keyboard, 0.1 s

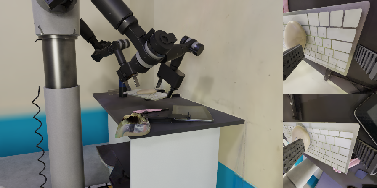R 118 205 1199, -30 88 36, 56 47 -69, 80. L -48 213 1355, 39 88 -27, -56 46 69, 80. Camera 301, 0 18 98, 100 0 0

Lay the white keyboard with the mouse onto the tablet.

R> d9 r8 s8 e1 x1 L> d11 r9 s6 e1
